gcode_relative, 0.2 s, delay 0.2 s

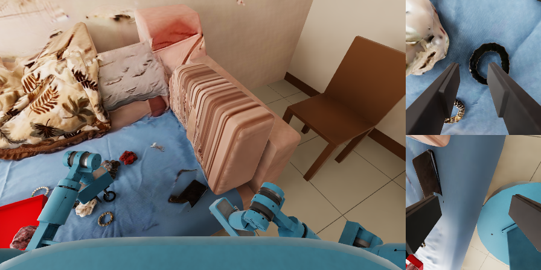R 310 -79 120, 32 18 -93, -68 -64 -36, 72. L 449 438 18, 0 1 -100, 77 -64 0, 30. Base. Camera 60 -1 859, 68 -1 -74, -1 -100 1

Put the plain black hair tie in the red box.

T2 G91 G1 X0.2 Y-0.5 Z-6.2 A0.0 B0.1 C0.2 S29.6
